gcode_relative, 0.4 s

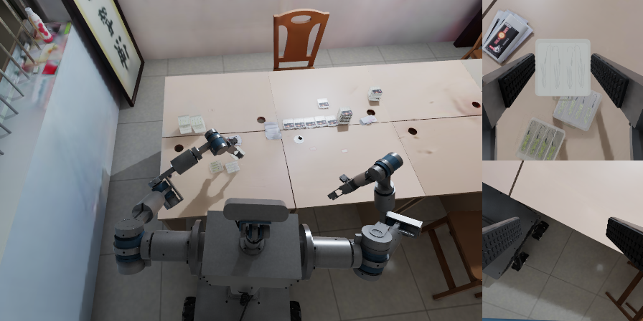R 341 -411 195, 22 4 -97, 57 -82 9, 93. L 606 65 72, 31 -31 -90, -72 -69 -1, 65. Camera -183 37 1388, 49 0 -87, 4 -100 2

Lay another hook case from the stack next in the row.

T2 G91 G1 X-46.5 Y-59.4 Z-25.7 A-0.1 B0.4 C-19.7 S59.6
